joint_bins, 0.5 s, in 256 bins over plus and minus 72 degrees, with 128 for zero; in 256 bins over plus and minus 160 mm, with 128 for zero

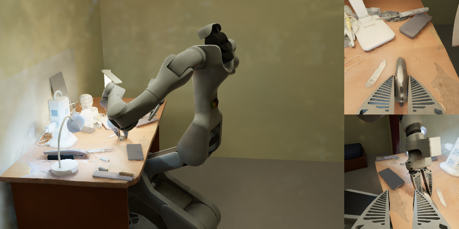R joints -84 -69 -15 -123 35 -21 57, 114 -53 126, 3 82 -57, 100 -4 0, 64. L joints 53 47 47 -119 -24 60 -38, 216 9 21, 19 -54 -82, -95 -32 -1, 33. Base. Camera -890 1518 818, 44 -83 -34, -88 -47 0

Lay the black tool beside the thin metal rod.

128 128 128 128 128 128 128 140 132 125 113 117 120 148 137 42 128 128 128
